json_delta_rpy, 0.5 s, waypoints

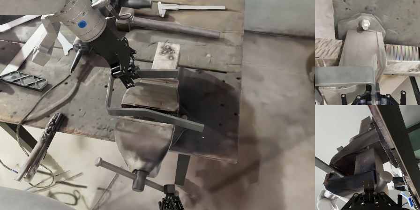R 210 -176 44, 96 25 14, 1 47 -88, 0. L 402 -63 171, 9 -44 -89, 98 21 -1, 5. Camera 63 -188 626, 51 12 -85, 20 -98 -2

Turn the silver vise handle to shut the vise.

{"right": {"position": {"x": 0.4, "y": 110.9, "z": -23.5}, "rotation": {"roll": -13.9, "pitch": -1.3, "yaw": 8.0}}, "left": {"position": {"x": 0.1, "y": 0.0, "z": -0.1}, "rotation": {"roll": 0.0, "pitch": 0.1, "yaw": 0.0}, "grip": 0.00}}
